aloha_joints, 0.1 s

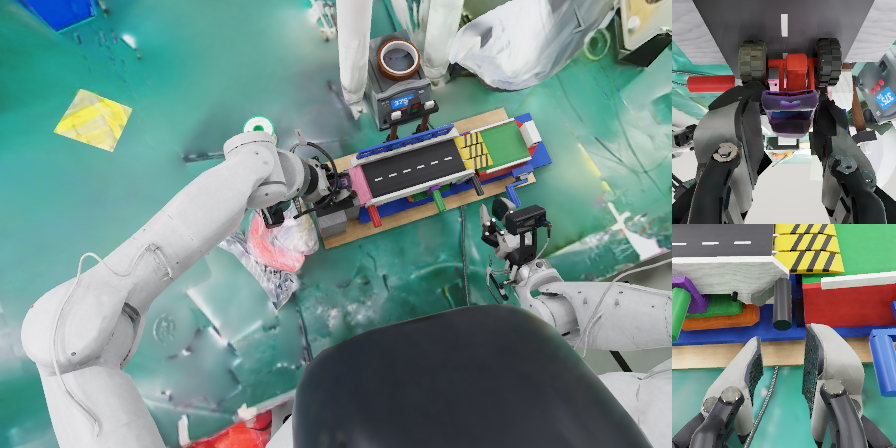R joints -25 -11 -38 -110 5 22 -58, 356 -346 103, 96 11 -25, 8 -99 -12, 26. L joints 6 -70 2 -76 -160 29 43, 461 -43 164, 5 -51 -86, 100 7 1, 28. Camera 193 25 1044, 21 -5 -98, -25 -97 0
[0.109, -1.218, 0.043, -1.320, -2.795, 0.506, 0.749, 0.23, -0.441, -0.195, -0.665, -1.923, 0.080, 0.387, -1.021, 0.22]

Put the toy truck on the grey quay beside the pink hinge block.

[0.125, -1.217, 0.023, -1.324, -2.788, 0.507, 0.758, 0.00, -0.441, -0.195, -0.665, -1.923, 0.080, 0.387, -1.021, 0.22]
